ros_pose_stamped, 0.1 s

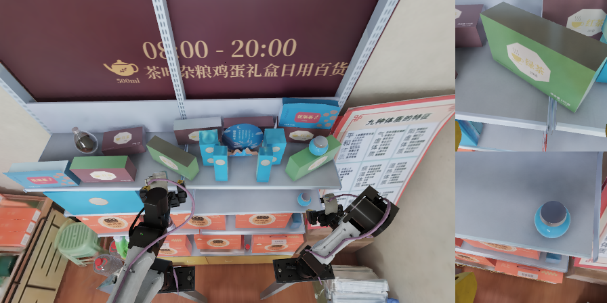R 240 -400 202, 73 13 -68, 14 -99 -3, 94. L 280 227 463, 90 6 -43, 8 -100 2, 94. Camera -124 15 1244, 56 -2 -83, -7 -100 -2
right_pose: {position: {x: 0.2403, y: -0.4001, z: 0.2017}, orientation: {x: -0.913, y: -0.061, z: -0.401, w: 0.043}}
right_gripper: {position: 0.0944}
left_pose: {position: {x: 0.2800, y: 0.2266, z: 0.4630}, orientation: {x: -0.844, y: -0.040, z: -0.535, w: 0.013}}
left_gripper: {position: 0.0938}

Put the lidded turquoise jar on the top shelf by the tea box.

right_pose: {position: {x: 0.2467, y: -0.4028, z: 0.1715}, orientation: {x: -0.895, y: -0.071, z: -0.438, w: 0.042}}
left_pose: {position: {x: 0.2619, y: 0.2514, z: 0.4453}, orientation: {x: -0.852, y: -0.026, z: -0.522, w: 0.013}}
left_gripper: {position: 0.0944}
